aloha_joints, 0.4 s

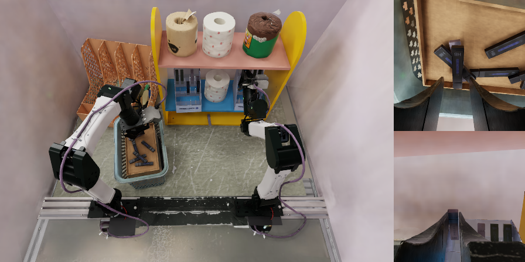R joints 8 104 51 83 3 1, 501 -244 312, 86 6 51, 10 -99 -5, 13. L joints -18 91 87 -80 8 55, 268 228 179, 6 -16 -99, -95 -31 -1, 35. Camera -178 -8 951, 51 -3 -86, -1 -100 3
[-0.309, 1.585, 1.521, -1.400, 0.139, 0.952, 0.38, 0.143, 1.808, 0.891, 1.447, 0.060, 0.016, 0.14]

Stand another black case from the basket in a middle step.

[-0.309, 1.585, 1.521, -1.400, 0.139, 0.952, 0.03, 0.145, 1.808, 0.877, 1.384, 0.068, 0.010, 0.00]
